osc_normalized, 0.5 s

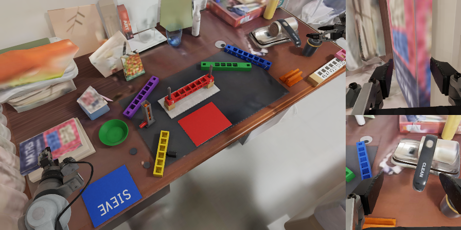R 671 -557 192, 82 13 -55, 16 -99 0, 75. L 682 569 76, 85 10 -52, -51 -5 -86, 46. Camera 231 308 814, 47 -22 -86, -44 -90 -1

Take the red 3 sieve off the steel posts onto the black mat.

[0.034, 0.347, 0.094, -0.015, 0.046, 0.003, -0.48, -0.122, -0.014, 0.020, 0.007, 0.012, 0.000, 0.09]
